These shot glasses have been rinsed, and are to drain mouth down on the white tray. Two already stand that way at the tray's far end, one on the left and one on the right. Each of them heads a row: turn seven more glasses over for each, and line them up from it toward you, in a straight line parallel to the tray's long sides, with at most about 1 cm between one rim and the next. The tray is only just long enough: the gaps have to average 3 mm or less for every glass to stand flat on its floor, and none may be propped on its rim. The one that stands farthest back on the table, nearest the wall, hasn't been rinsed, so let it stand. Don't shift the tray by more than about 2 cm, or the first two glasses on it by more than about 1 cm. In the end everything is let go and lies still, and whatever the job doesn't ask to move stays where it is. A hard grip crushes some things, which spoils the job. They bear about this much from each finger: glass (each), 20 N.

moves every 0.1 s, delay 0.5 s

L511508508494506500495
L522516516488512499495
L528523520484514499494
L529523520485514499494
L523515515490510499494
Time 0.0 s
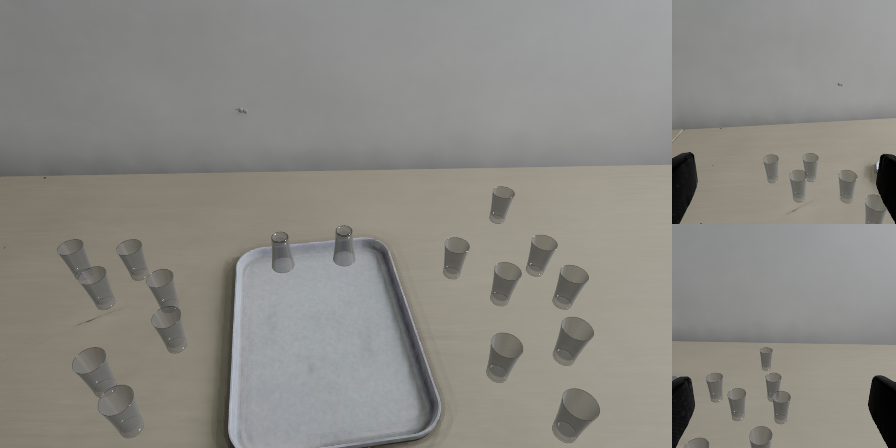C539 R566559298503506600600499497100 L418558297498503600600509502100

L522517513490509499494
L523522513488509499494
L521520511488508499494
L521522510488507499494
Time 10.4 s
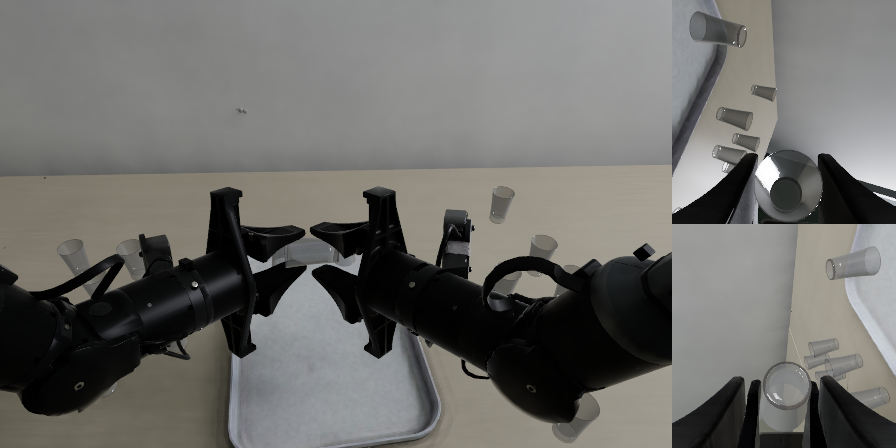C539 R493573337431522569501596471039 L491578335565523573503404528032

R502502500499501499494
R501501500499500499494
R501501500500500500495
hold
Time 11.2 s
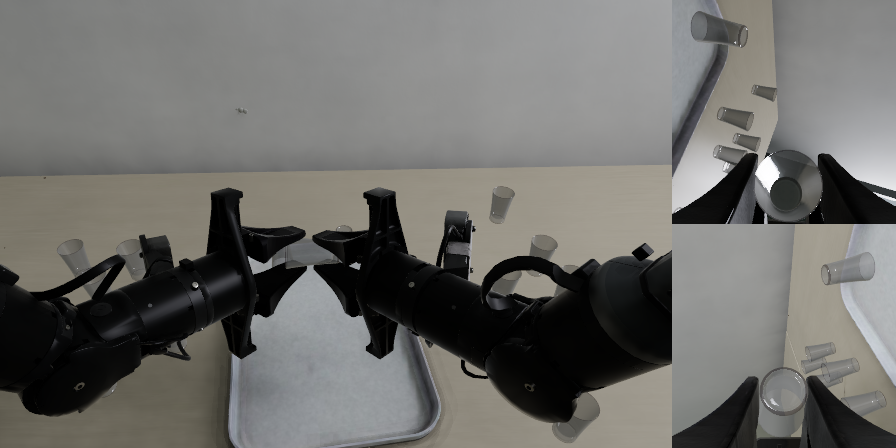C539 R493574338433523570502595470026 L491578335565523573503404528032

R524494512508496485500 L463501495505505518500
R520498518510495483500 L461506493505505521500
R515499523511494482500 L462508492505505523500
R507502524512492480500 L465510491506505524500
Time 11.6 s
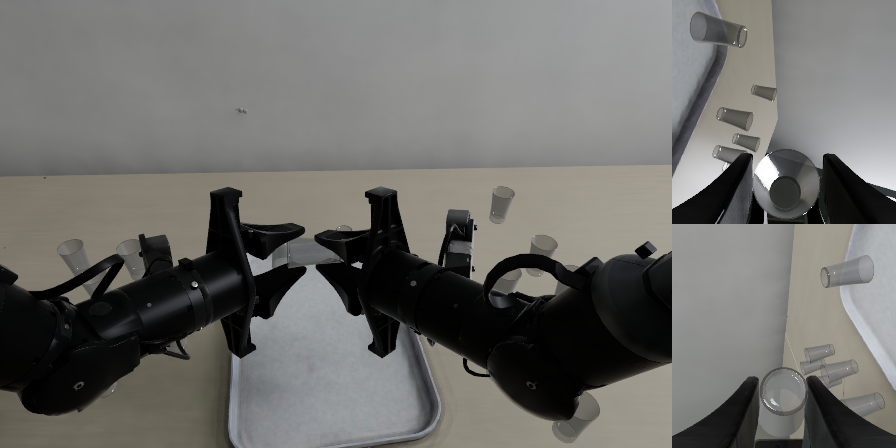C539 R496573339433525570505596471026 L490577336565522572504404526045

R502508523511491479500 L466512491507505525500
R499514521510491478500 L468514491507506526500
R498517519510491477500 L469515492507506526500
R498518517510491477500 L472516492506506527500
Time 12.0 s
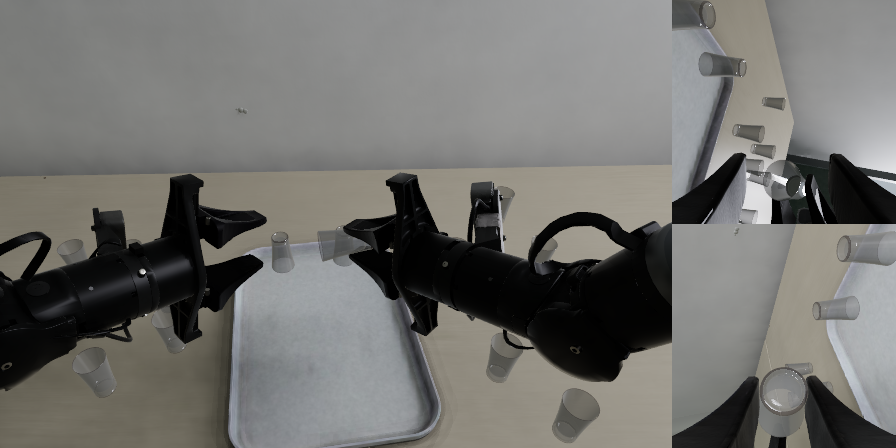C539 R502573343435531569523595479026 L478576335564529571523404519045

R498519516510491477500 L474517492506505527500
R498518514510492478500 L475518493506505526500
R498518513511492478500 L476519493506505526500
R497517510511492478500 L478518494506505526500
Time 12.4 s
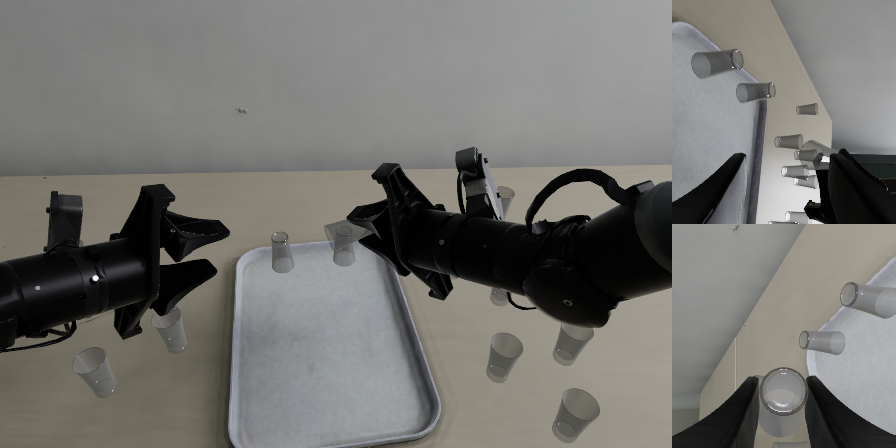C539 R501577350436539567547588493026 L468579334560538571547412508045

R497516509511493478500 L479518494506505526500
R497514508510493478500 L480517495506504526500
R498513508510493479500 L482517495506504525500
R498512507510493479500 L484516496505504525500
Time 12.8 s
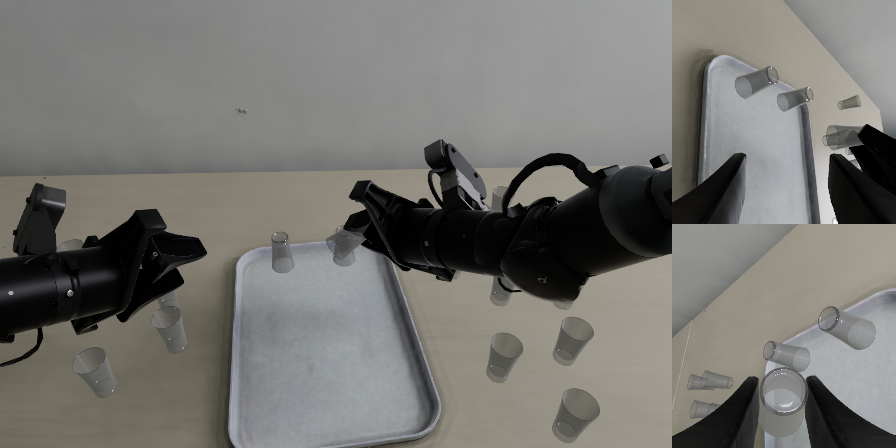C539 R501585354441548565568573507026 L461583333553547571568427498045

R499512507510493479500 L487516495504505525500
R498511506509492479500 L489516495504506524500
R498509505508492480500 L490516495503506522500
R498506504506494486500 L493514495501505516500
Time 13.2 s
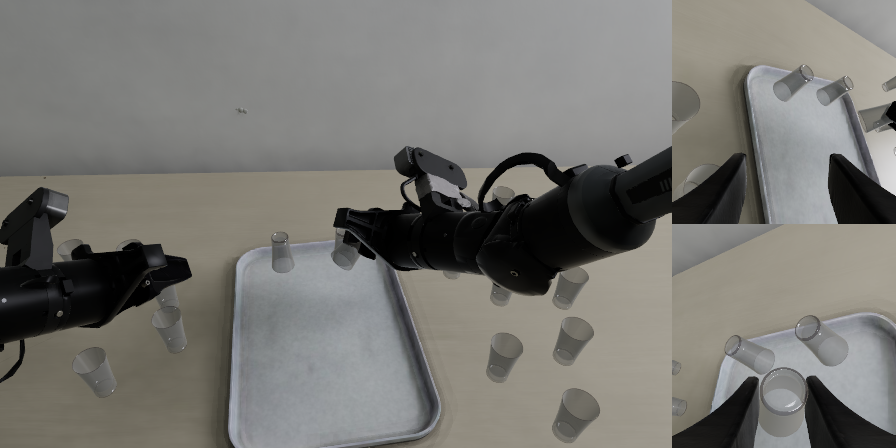C539 R500591356449555566583552521026 L455588332543554572585449487045

R498505503505494487500 L494515494499505516500
R498506503506493486500 L494517494499506518500
R498505503505494489500 L495515494499505515500
R498505503504494488500 L496514495499505515500
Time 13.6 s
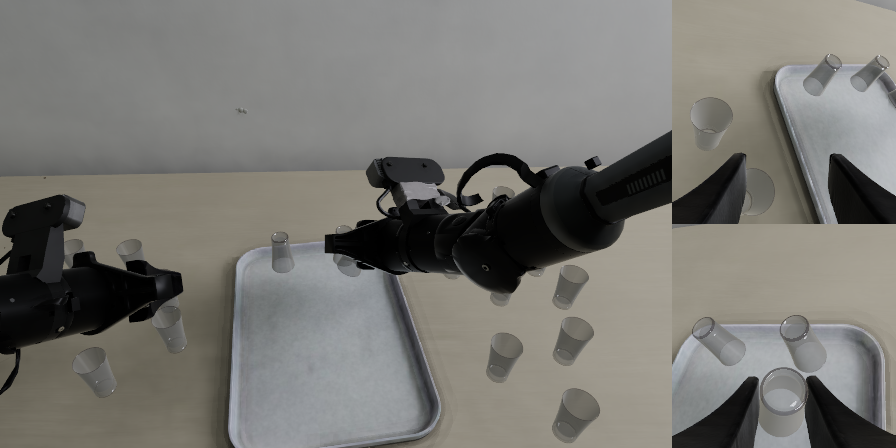C539 R500597357457560567590528533026 L451591333534557574594473478045

R498505503504493487500 L497513496499505515500
R498503503504494491500 L497511496499504512500
R498501502502497496500 L497508497499502507500
R497500501 L498506497498501503500
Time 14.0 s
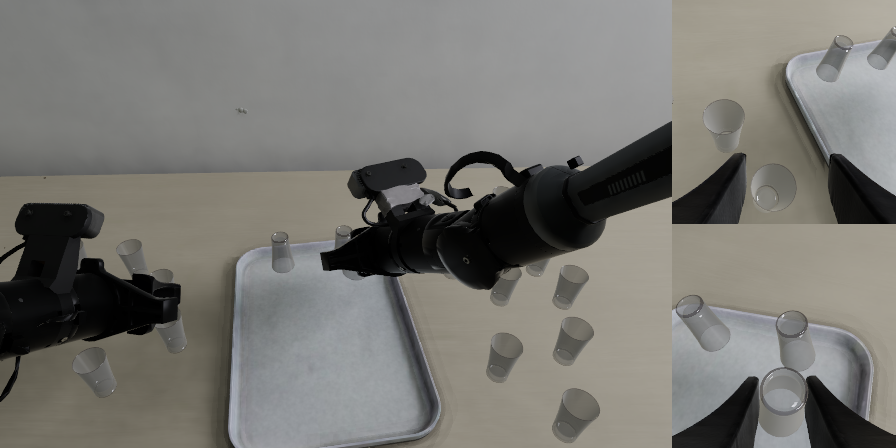C539 R501600357461563567590511542026 L450594332529561574595490471045

R497499501 L499505497
R497499502 L499505497
R497499502 L499505497
R498498502 L499504498
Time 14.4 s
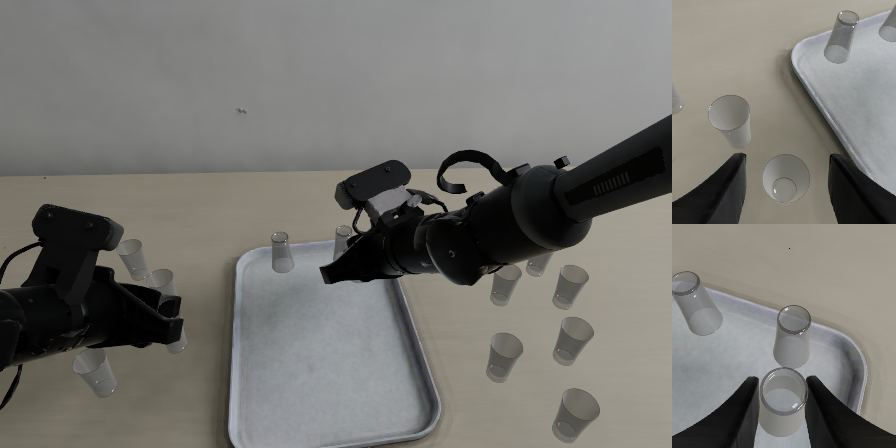C539 R501602357464565566588501547026 L449596332525563573594502466045

R499499501 L499503498
L499502499
hold
hold
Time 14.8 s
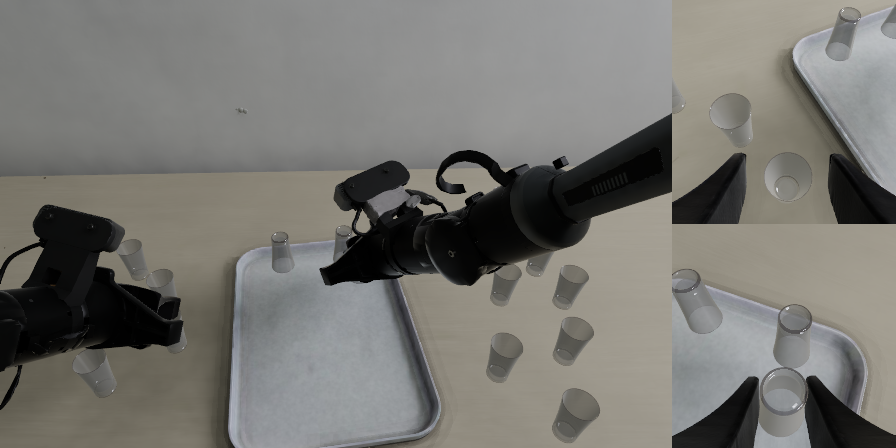C539 R501602357464565566588500548026 L449596331525564573594502466045

hold
hold
R494502504501500500500 L501510503
R488504509502500499500 L503520506
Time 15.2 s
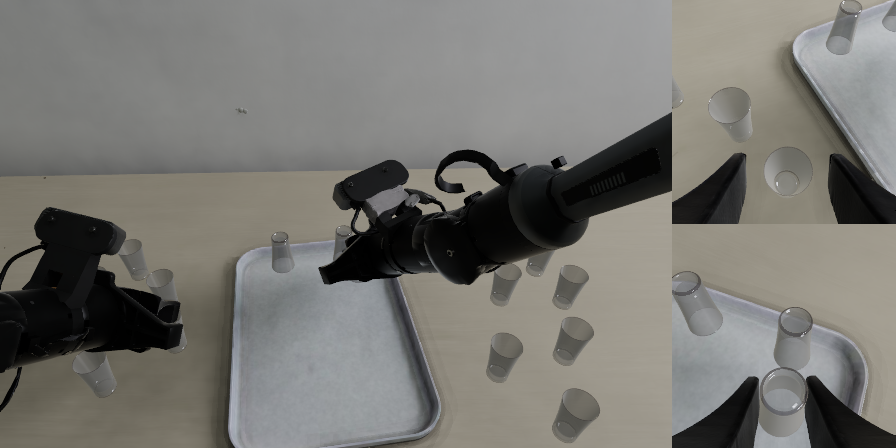C539 R501602357464565567588500548026 L449597331525565572594502466045

R488507510 L503521509501499499495
R492509509 L503517511503499499495
R497508506 L503509510503499499494
R499506505502500499500 L503505509503499499500
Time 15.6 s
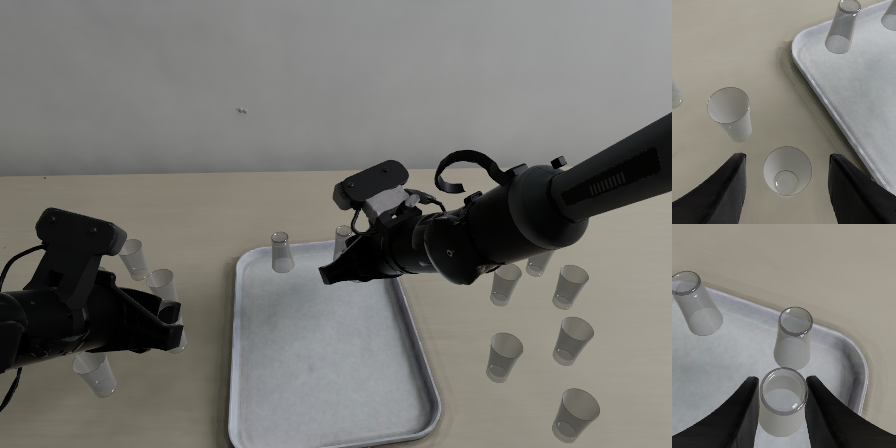C539 R500602357464565567588500548026 L449598331524566571594502466045

R500503504 L502500507503500499494
R500500503 L502497505503500499494
L502496504503500499494
L502495504503500499495
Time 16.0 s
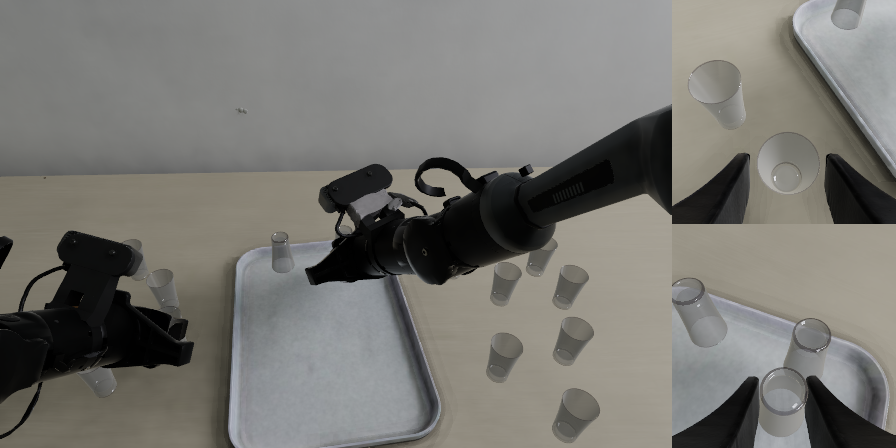C539 R496605360464565567588499548026 L449607332524567570594502466040

L502496504
L501496503
L501496502502500500507
L501487502500498496500
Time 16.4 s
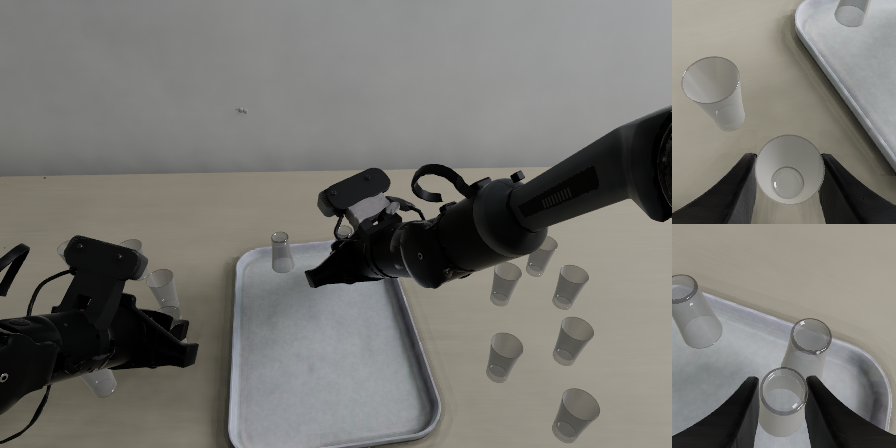C539 R496606361464564568588498548026 L449608333524567570594502466033

L501477501498496492500
R500499500500500500516 L504466501498494488500
R500499500500500500516 L507460500498494486500
R500500500500500500509 L504473499499495490500
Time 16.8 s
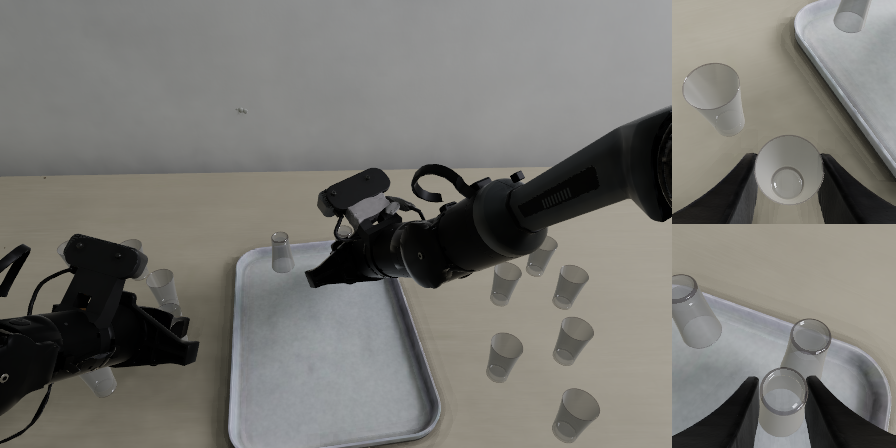C539 R496606361465564568588498548026 L450607334525565572594502466032

R502491496498502504500 L507475499498495490500
R504482493497503508500 L512473498497495488500
R506472487496506513500 L518470499496494484500
R510468484495507515500 L522472499495494483500
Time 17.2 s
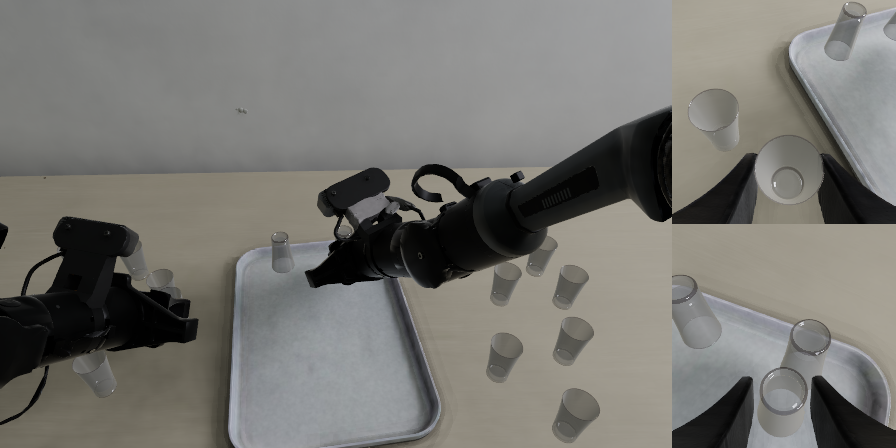C539 R496606361465564568588498548040 L452598335529563573595491470032

R512468481494509517510 L523477498494494482500
R513469480493510519510 L524481498494494482500
R512473479492510520505 L524484498494494482500
R512477477492509521500 L523486499494495482500
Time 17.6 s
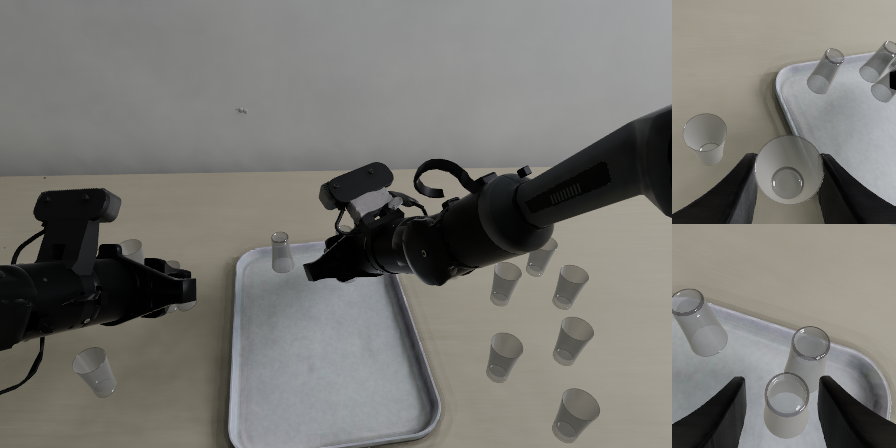C539 R496601360462562568589505545041 L456589335533559574594477477032

R511481476491508521500 L522488500493495482500
R509484475490508521500 L522490500493495481500
R507487475489507522500 L522492500494496481500
R505490474489507522500 L522495500494496481500
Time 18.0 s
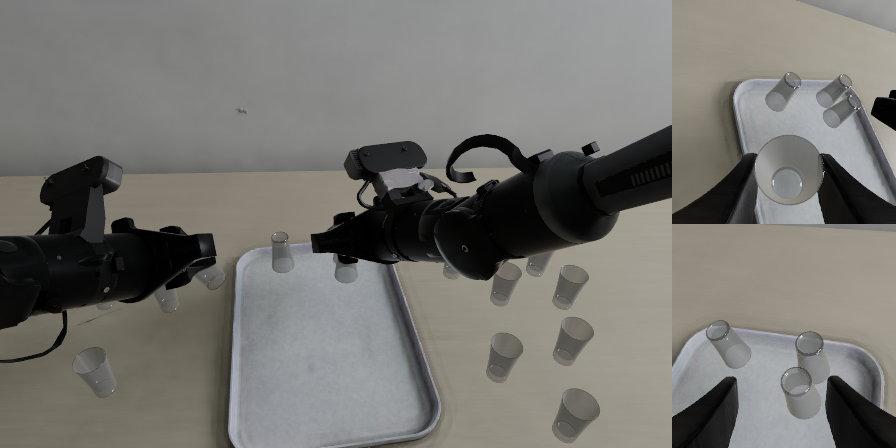C539 R498589354457558569590526534050 L465582335540556573589456485032

R503492475489506522500 L520496501494496480500
R501493477489505522500 L519496501494496480500
R498495479489505522500 L518497501494496480500
R496496481488505522500 L517498501494496481500
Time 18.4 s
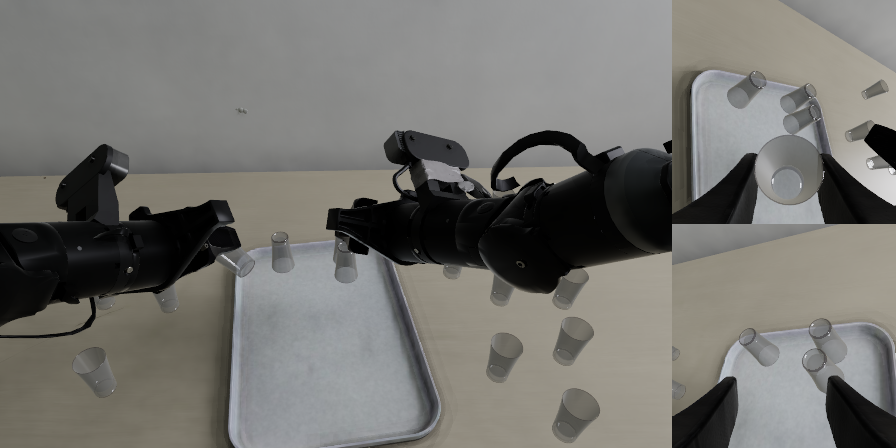C539 R501581348450553568584551521050 L472578335546553571578438495032

R493497484488505522500 L516499501494495480500
R491497486488505522500 L514500501493494480500
R489498489488505522500 L513501500493494480500
R489501491488506522500 L511503499493494480500
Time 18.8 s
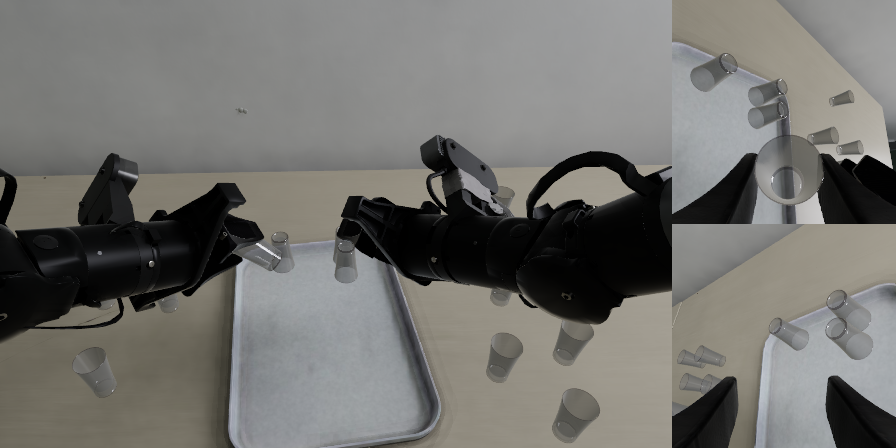C539 R501577341442547566569572509050 L479577335554547570563423503032

R489504493487507522500 L510505498493494480500
R491505495488507520500 L508505498494494482500
R495505496490505514500 L505503498495495487500
R496505497491505514500 L504503498496495488500
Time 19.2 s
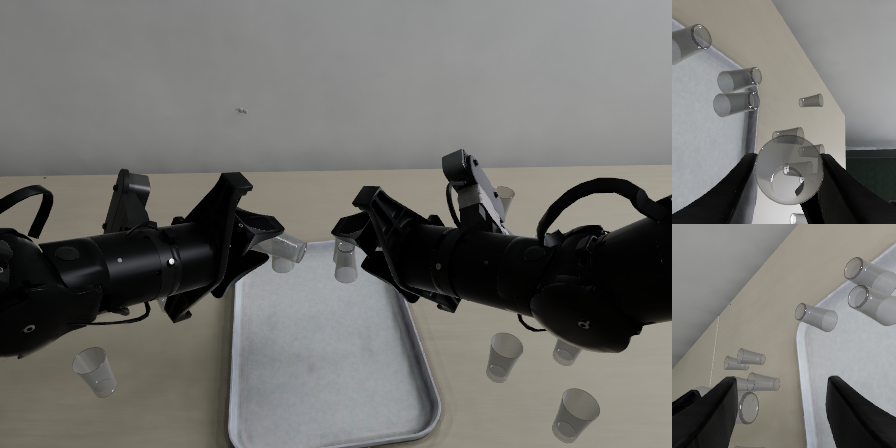C539 R498574338435539565549587496050 L485576336559539570545411511032

R495506496491506515500 L504504498495495487500
R497506497492505512500 L503504498496496489500
R497505497492506512495 L503504498495496488500
R496505497491506514495 L504505498495495487500
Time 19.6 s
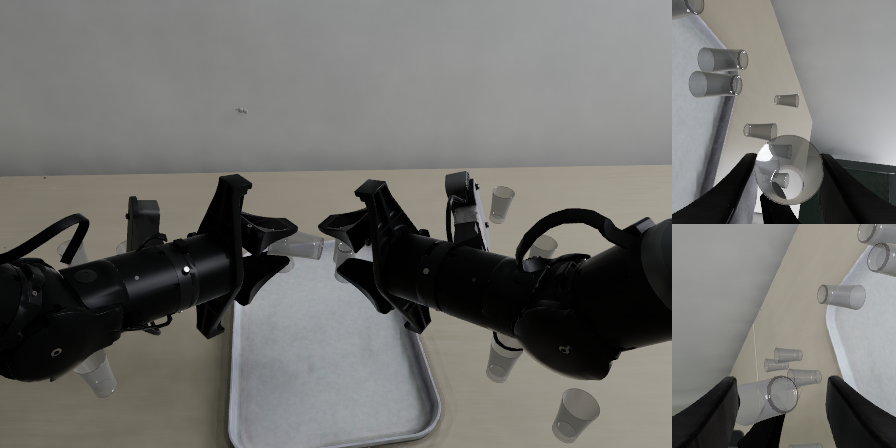C539 R495573338432531566527595484050 L489577336562531572525405519032

R499505498493505511494 L502504498496496490500
R501506497495503506494 L500503498498497495500
R502506497497501501494 L498502498
R502506497497501500494 L498503498
